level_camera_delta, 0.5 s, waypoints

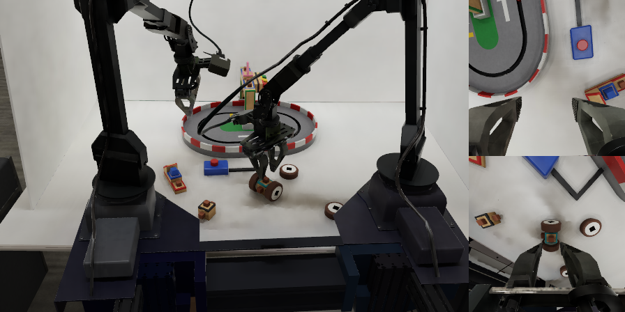R 84 628 908, 0 100 0, 73 0 69, 36. L -115 530 1064, 6 98 18, -9 19 -98, 59. Camera 713, 0 55 84, 100 0 0

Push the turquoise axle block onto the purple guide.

R501508499500498499499 L500500500500500500501
